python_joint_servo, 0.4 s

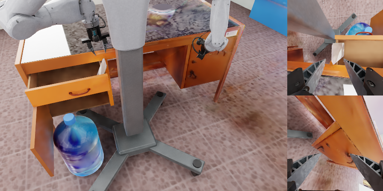R joints -60 -19 -49 -80 45 -30 -61, 125 -512 -81, 71 -22 -67, 40 -66 64, 82. L joints 105 -39 -50 -135 63 -31 -82, 129 130 21, -6 -12 -99, -6 99 -12, 51. Camera -839 177 596, 69 -21 -69, -29 -96 0
right.servo_j([-1.048, -0.338, -0.853, -1.391, 0.791, -0.530, -1.072])
right.gripper.move(0.082)
left.servo_j([1.827, -0.674, -0.872, -2.359, 1.100, -0.536, -1.425])
left.gripper.move(0.051)

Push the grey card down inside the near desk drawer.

right.gripper.move(0.083)
left.servo_j([1.806, -0.748, -0.776, -2.186, 1.257, -0.558, -1.289])
left.gripper.move(0.046)
